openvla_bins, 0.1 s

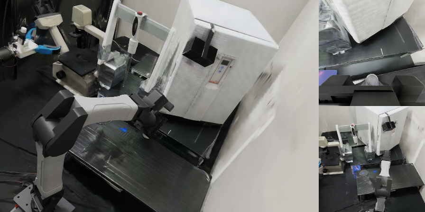R -52 113 899, 18 30 94, 74 58 -33, 37. Camera 699, 28 -72 -64

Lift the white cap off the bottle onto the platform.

128 129 128 128 128 128 91
